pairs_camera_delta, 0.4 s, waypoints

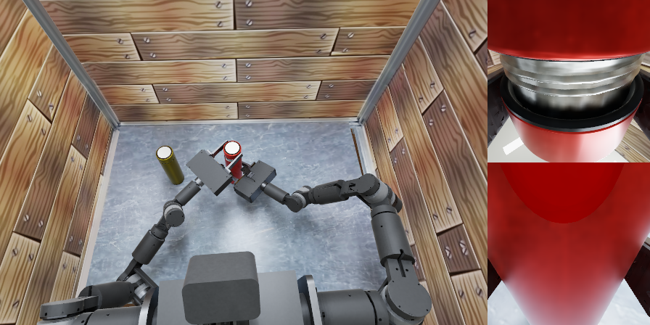R -40 24 1141, -73 -41 55, 65 -67 36, 65. L -41 -46 1017, 70 -69 15, -69 -63 35, 68. Camera 1117, -1 -49 -87

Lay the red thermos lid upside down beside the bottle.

R: grip=-13 | L: position x=+0 y=-10 z=-18 rotation rx=+0.1 ry=+0.5 rz=-0.3 grip=-16
